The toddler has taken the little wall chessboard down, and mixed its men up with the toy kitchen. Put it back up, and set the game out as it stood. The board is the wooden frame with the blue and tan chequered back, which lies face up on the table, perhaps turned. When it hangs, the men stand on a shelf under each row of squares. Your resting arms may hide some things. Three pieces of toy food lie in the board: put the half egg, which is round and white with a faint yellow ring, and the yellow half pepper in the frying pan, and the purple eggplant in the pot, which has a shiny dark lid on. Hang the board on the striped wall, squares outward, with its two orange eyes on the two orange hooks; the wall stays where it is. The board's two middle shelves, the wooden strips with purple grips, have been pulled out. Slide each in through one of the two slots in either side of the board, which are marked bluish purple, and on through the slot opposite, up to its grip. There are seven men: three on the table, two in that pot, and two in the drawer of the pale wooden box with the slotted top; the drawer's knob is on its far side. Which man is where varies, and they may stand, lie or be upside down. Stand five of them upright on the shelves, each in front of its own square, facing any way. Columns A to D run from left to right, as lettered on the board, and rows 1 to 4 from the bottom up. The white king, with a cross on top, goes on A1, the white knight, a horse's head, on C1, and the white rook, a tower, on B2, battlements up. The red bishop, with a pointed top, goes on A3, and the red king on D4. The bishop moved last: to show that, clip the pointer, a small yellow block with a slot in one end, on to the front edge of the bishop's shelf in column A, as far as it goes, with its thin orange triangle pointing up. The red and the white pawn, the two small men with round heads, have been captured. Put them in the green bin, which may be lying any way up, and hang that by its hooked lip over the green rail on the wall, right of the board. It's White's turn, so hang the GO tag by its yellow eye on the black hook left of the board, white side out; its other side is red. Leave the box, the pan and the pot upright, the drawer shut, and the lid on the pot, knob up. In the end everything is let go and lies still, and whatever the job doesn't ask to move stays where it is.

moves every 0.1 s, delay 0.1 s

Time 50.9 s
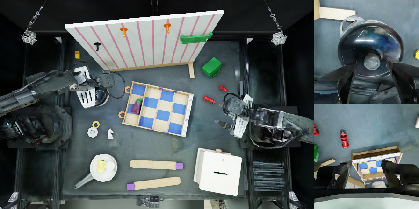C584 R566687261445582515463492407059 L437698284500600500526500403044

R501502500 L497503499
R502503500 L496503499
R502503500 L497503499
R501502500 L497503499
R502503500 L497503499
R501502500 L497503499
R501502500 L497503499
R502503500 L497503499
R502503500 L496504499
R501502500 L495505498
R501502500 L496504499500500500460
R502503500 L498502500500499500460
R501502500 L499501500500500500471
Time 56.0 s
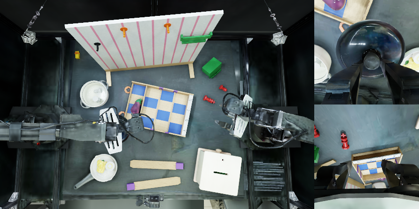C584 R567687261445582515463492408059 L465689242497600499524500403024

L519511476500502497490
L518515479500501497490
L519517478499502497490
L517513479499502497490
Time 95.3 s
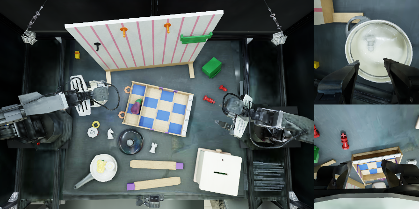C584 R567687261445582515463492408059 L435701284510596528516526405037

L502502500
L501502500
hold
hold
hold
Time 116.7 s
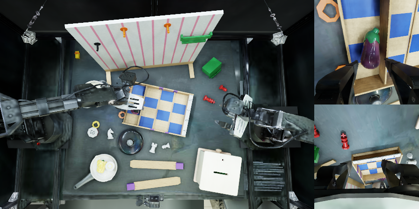C584 R567687261445582515463492408059 L480707269525597495594474480040

L501505500
L500505500
L499505500
L499505500
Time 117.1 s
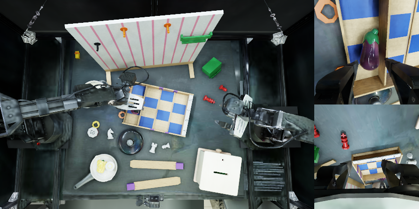C584 R567687261445582515463492408059 L481707269526596495594473480040

L500504500
L500505500
L500504500
L499504499
L499504500
L499504500
L499503500
L500503500
L499503500
L500503500
L500503500
L500503500
L500503500
L500502500
L500502500
L500502500
L500502500
L500502500
L500502500
hold
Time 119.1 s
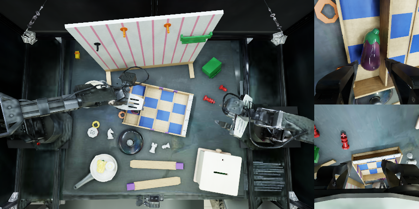C584 R567687261445582515463492408059 L480708269526596495594474479040

hold
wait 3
L500504500
L499507500
L499507499
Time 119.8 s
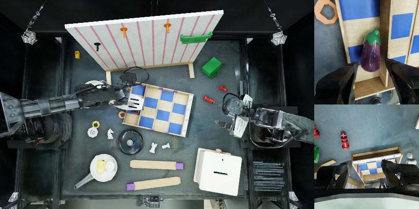C584 R567687261445582515463492408059 L481709269526596495594473479040

L498507499
L498507499
L498507499
L497508499
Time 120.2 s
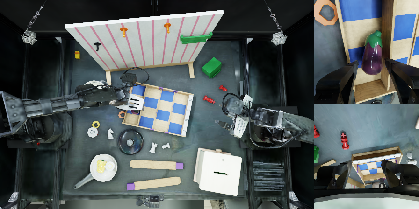C584 R567687261445582515463492408059 L481710269526596495594473479040

L497510499
L497510499
L497506500
L498502499
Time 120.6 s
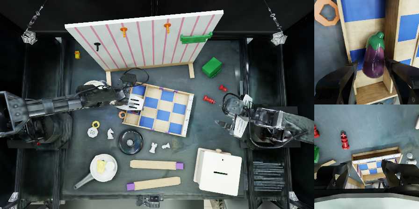C584 R567687261445582515463492408059 L480713269526596495594473479041

L498501499
L498501499
L498501499
L498501499
L498501499
L498501499
L498501499
L498501499
L498501499
L499501499
hold
L499501499500500501460
L499500499500500500460
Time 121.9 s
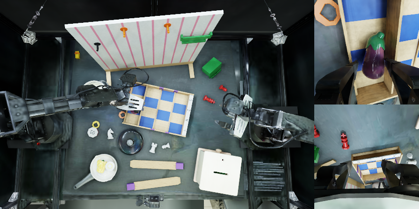C584 R567687261445582515463492408059 L480713269526596495594474479033

L499500499500499500468
L499500499500500500470
L499501499500500501470
L499501499500500500470
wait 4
L499487499
L499474499
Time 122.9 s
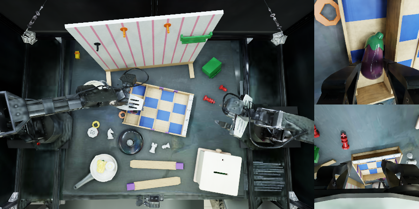C584 R567687261445582515463492408059 L480713269526596495594474479031

L495461500
L494454501501500500490
L484459503
L474467504502500501490
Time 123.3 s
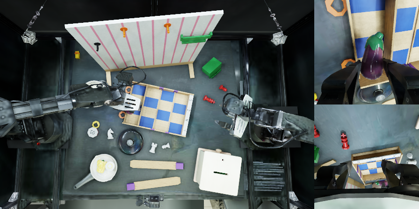C584 R567687261445582515463492408059 L476701268524597494595476479031

L468475504502499502490
L464481504502500504490
L462483504502500505490
L462484505502500505490
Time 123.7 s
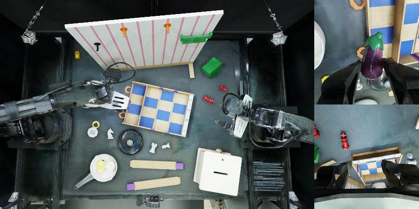C584 R567687261445582515463492408059 L464694269520598497596479479031

L461488507502500505490
L460490510503500506490
L461492511503500506490
L463498513503501507490
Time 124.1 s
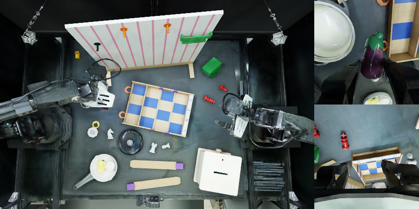C584 R567687261445582515463492408059 L450690272515599499597486479031

L467503515502501507490
L472505515502500506490
L477505513502500506490
L485503508501500504490
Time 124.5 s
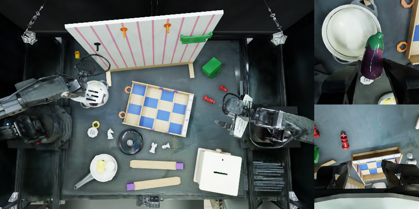C584 R567687261445582515463492408059 L440691277508600502597492478031

L490505507501501503490
L493507507501501503490
L494507508501500503490
L495507507501500503490
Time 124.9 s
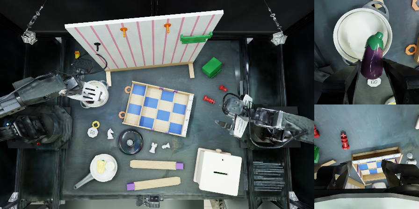C584 R567687261445582515463492408059 L437692279506600503597495477031

L495507506
L496507506500500503490
L495507506500500503490
L496506506
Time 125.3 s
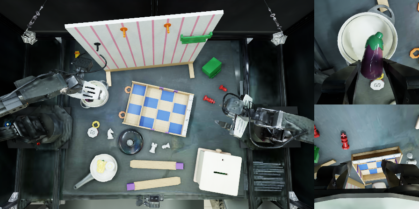C584 R567687261445582515463492408059 L436694281504600503597497477031

L497505504
L498503502
L499502501
hold
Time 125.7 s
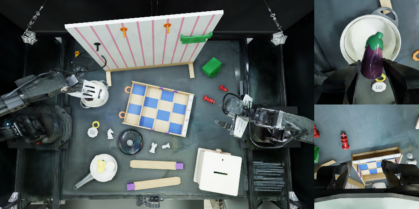C584 R567687261445582515463492408059 L435695281503600503597498477031

hold
hold
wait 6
L501509500503502497490
L502518501506504492490
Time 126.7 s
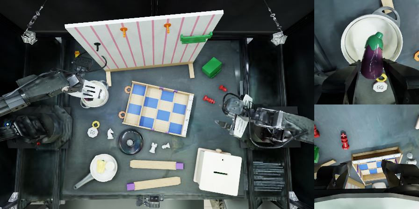C584 R567687261445582515463492408059 L435696282503600504597498477031

L501524500506505491490
L500525498504504493490
L500516498502502496490
L499515498
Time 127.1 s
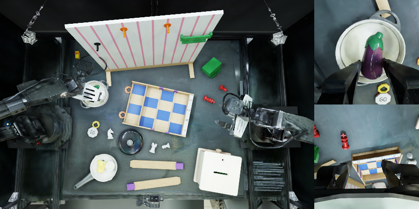C584 R567687261445582515463492408059 L436703282512599510595491472031

L499516498
L499517498
L499511498
L498510498
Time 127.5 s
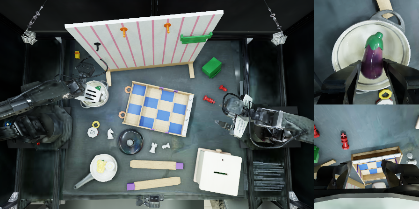C584 R567687261445582515463492408059 L436708282513599510595490471031

L498510498
L498510498
L498510499
L498509499
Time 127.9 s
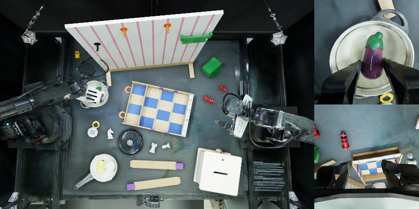C584 R567687261445582515463492408059 L436710282513599510595490471031

L498509499
L498507498
L498505497
L498503498
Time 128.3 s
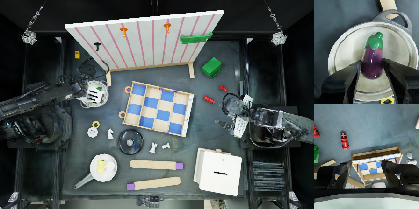C584 R567687261445582515463492408059 L436712282513599510595490471031

L498503498
L498503498
L498502498
L498502497
L498502498
L498502498
L498502498
L498502498
L498502498
L498502498
L498502498
L498502498
L498502498500500500514
L498502498500500500511
L498502498500499500509
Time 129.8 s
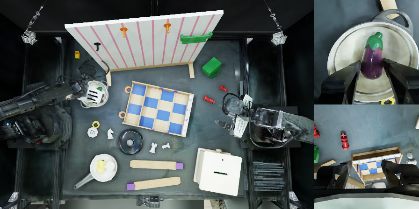C584 R567687261445582515463492408059 L436712282513599510595490471041

L498502498
L498501498
L498501498
L498501498
L499501498
L498501498
L499501497
L498501498
L498501498
L499501497
L498501498
L499501498
L498501498
L498501498
L499501497
L498501498
L498489498
L498476497
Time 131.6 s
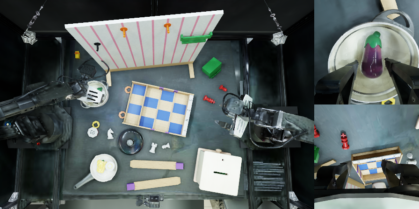C584 R567687261445582515463492408059 L435712282512599510595491471041

L500465498
L502460500
L507462494499500499500
L512466488
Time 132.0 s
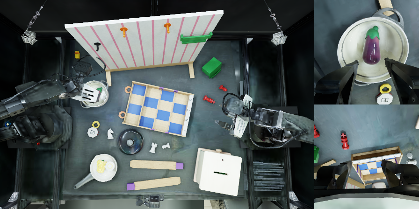C584 R567687261445582515463492408059 L435700282512599510596491472041

L519480476499500501500
L525492468499500501500
L527500465498501501500
L528503465498501502505
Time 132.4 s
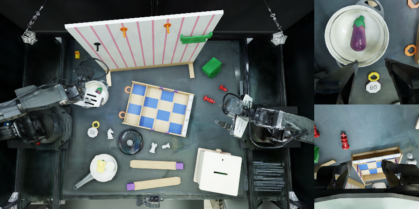C584 R567687261445582515463492408059 L442696273510599508596492473041

L528503465498501502505
L527503464
L527503464498501501500
L527503464498500502500
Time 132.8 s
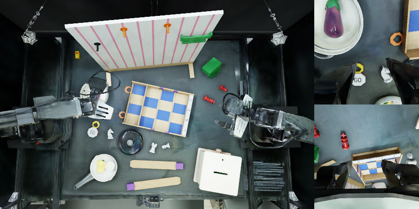C584 R567687261445582515463492408059 L450698261507600506596495473045

L528503465
L527502463498500501500
L526502463498500501500
L526502463498500502500
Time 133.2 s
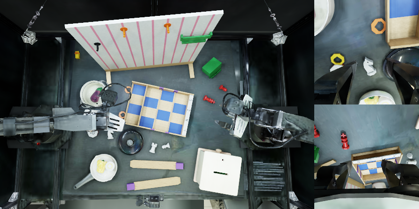C584 R567687261445582515463492408059 L459700250504600504597497474045

L526502463498500501500
L524502465498500501500
L521501469
L518500474498500500500
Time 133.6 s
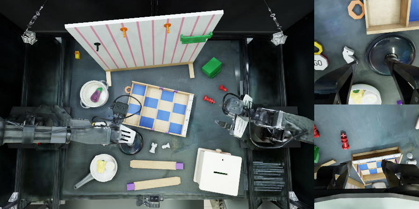C584 R567687261445582515463492408059 L468701240501600503597499475045

L511498482
L509498485
L509498486499499500500
L509497485
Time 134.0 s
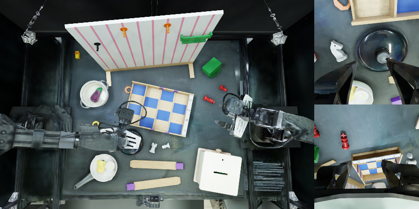C584 R567687261445582515463492408059 L471702235501600502597500475045

L508497486
L507497487
L506497488
L505497489499500500500
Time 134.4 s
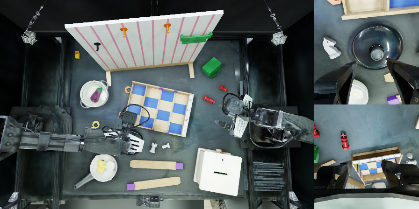C584 R567687261445582515463492408059 L473703233500600502597500475045

L505497489
L505496490
L503496492
L502496494
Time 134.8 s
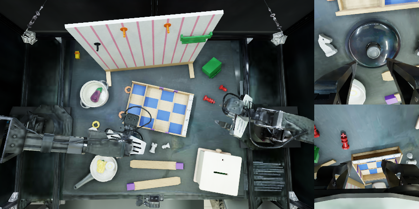C584 R567687261445582515463492408059 L474703231499600501597501475045

L502496495
L501496495
L501496495
L501496495
L501496495
L501496495
L502496496
L502496497
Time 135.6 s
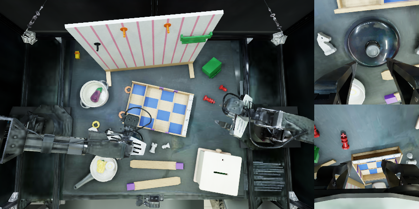C584 R567687261445582515463492408059 L475703230499600501597501475045

L501497498
L501496499
L501496500
L501497499
L500497499
L501497500
L500497499
L501497499
L501497499
L501497499
L501505499
L502512500
L501513500
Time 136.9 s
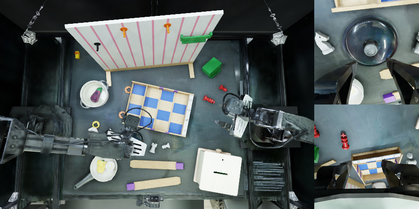C584 R567687261445582515463492408059 L476703230501600501597499475045

L497517500
L495518501
L495518501
L496513501
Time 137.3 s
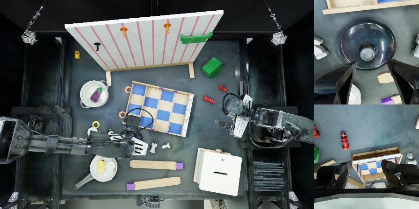C584 R567687261445582515463492408059 L477707229502600500597498475045

L495511501
L494512501
L494513501
L495512502
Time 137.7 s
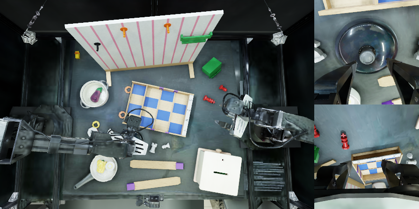C584 R567687261445582515463492408059 L477710229502600500597498475045

L495512501
L494511501
L494509501
L494506501
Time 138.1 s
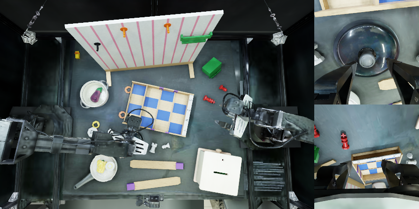C584 R567687261445582515463492408059 L477711229502600500597498475045

L494505502
L494505502
L494505501
L494505501
L494505502
L494505501
L497503501
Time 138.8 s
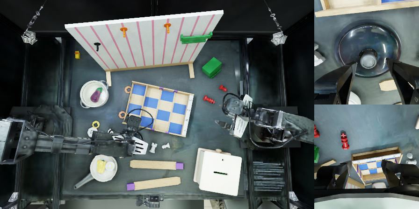C584 R567687261445582515463492408059 L476712229501600500597499475045

L498503500
L498502500
hold
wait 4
L500500501499500500460
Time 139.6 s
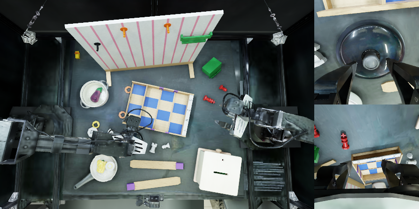C584 R567687261445582515463492408059 L475713230500600501597500475045

L500500501499500500460
L500500500500500500469
L501499500500500500477
L500500501500500500477
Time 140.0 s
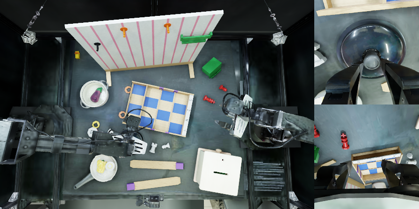C584 R567687261445582515463492408059 L475713229500600500597500475024

L500500501500501500477
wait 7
L501486500
L500473500
L497456499500497499490
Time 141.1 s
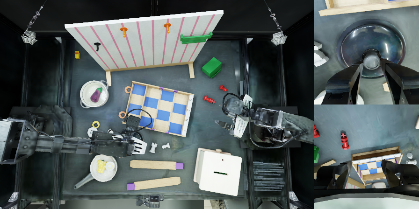C584 R567687261445582515463492408059 L474711230498600501597503475024

L493447499500496498490
L482445505500492498490
L473446511500490498490
L471457518500490498490
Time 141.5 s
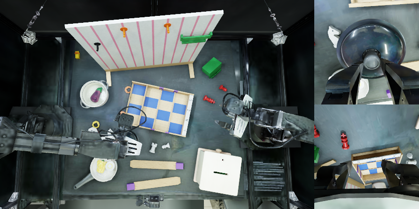C584 R567687261445582515463492408059 L468693231499600501598501481024

L472469525501490499490
L474478528501490500490
L475484531501491500490
L476490534501491500490
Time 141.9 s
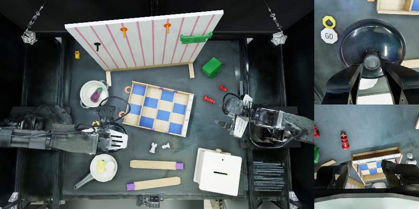C584 R567687261445582515463492408059 L458684239499600501600501491024

L477493536501492501490
L479497538501492501490
L480501538501493501490
L480503539501493500490
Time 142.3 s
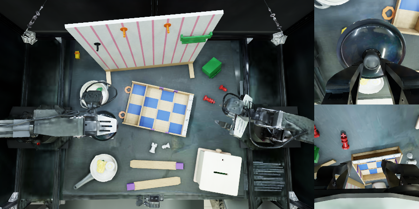C584 R567687261445582515463492408059 L450683251498600502600502499024

L482505539501493500490
L483507540501493500490
L484509539501494501490
L484511539501494501490
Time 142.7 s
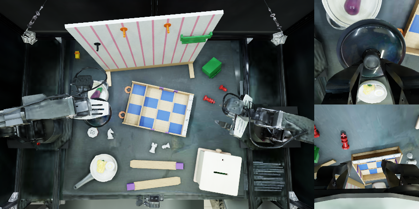C584 R567687261445582515463492408059 L444685264498600502600502506024

L486511536501495501490
L489510532501495500490
L492509526501496501490
L495507517
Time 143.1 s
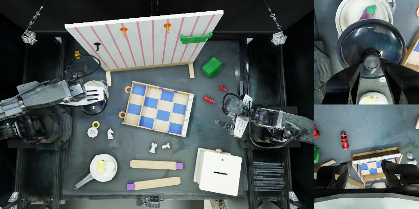C584 R567687261445582515463492408059 L439688275498600503599502511024

L496507514
L496507513
L497506513500498500490
L497505512
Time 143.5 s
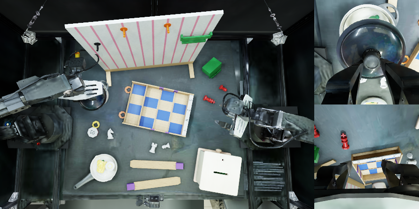C584 R567687261445582515463492408059 L438689279498600503599502512024

L498505510
L498505509
L498505508500498501490
L497504508
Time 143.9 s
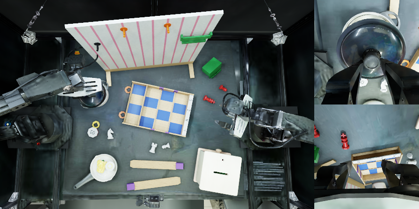C584 R567687261445582515463492408059 L437690281498600503599502513024

L498504508
L499503506
L500502504
L500502503
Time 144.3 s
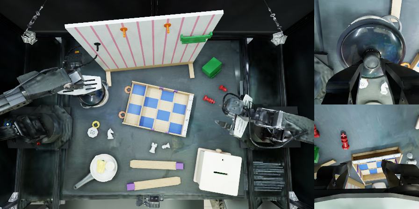C584 R567687261445582515463492408059 L437691282497600503599502514024

L500502502
L500501502
hold
hold
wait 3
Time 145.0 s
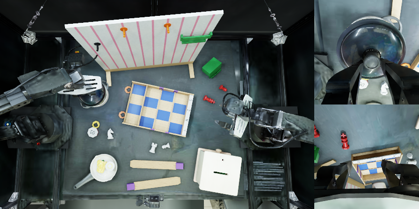C584 R567687261445582515463492408059 L436691283497600503599503514024

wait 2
L500506501
L500510501500501500490
L500513500
L499511499
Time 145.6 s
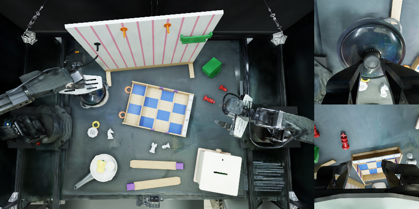C584 R567687261445582515463492408059 L437694283497600503599502514024

L498510499
L498509499
L498509499
L499508499
